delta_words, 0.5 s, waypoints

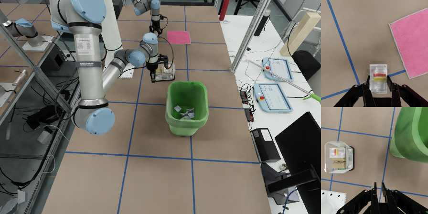R -57 816 786, 0 100 0, 9 0 -100, 20. L -50 974 1551, 0 100 0, 92 0 -39, 55. Camera 1021, -1 82 57, 100 1 0

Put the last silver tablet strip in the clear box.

R right 0 tipaway 0 close 1 L right 61 up 5 near 175 ccw 9 close 1
